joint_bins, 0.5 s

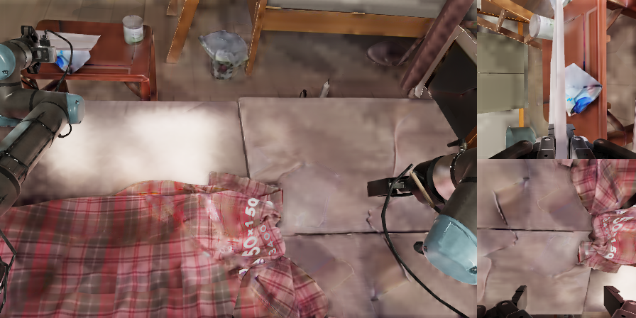R joints 46 -126 111 -95 -71 -42, 376 -422 417, 47 1 -88, -3 100 0, 87. L joints 83 -35 53 -169 -84 -93, 1014 401 248, 87 0 -49, -49 0 -87, 15. Camera -7 1 993, 62 -17 -77, -10 -99 13

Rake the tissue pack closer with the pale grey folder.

128 128 128 128 128 128 254 129 121 141 122 127 129 1
